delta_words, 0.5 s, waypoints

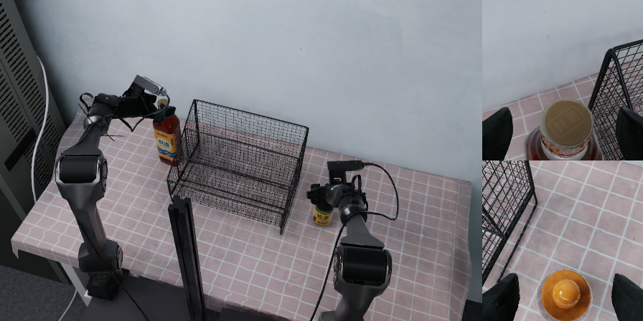R 247 1077 779, -2 77 64, 100 0 4, 67. L -228 972 1015, 54 55 64, 77 -2 -64, 71. Camera 1223, 0 77 64, 100 0 0

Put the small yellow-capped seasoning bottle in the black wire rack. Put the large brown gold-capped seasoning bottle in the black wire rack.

R down 6 away 3 tipaway 1 close 10 L right 4 down 1 away 4 tipaway 0 close 15
